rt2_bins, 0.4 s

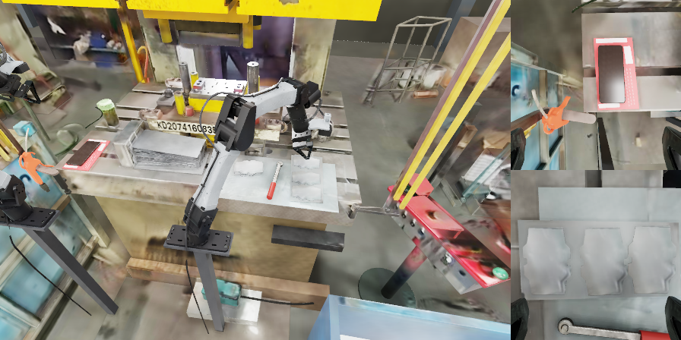R 346 -633 152, 1 -35 -94, -100 0 -1, 98. L 274 354 300, 43 -1 -90, -1 -100 1, 98. Camera -450 -548 770, 72 9 -69, 14 -99 1

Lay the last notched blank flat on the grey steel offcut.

1 128 128 128 128 128 128 0 128 128 128 128 128 128 0
